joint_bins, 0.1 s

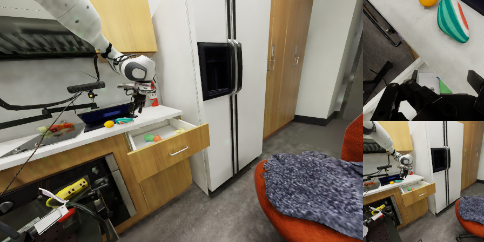R joints 12 25 14 -104 28 122 66, 520 366 206, -26 42 -87, 83 55 2, 87. Camera 252 -374 355, 62 72 -31, 71 -69 -16

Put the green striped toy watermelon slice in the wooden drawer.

128 132 131 134 129 123 124 254
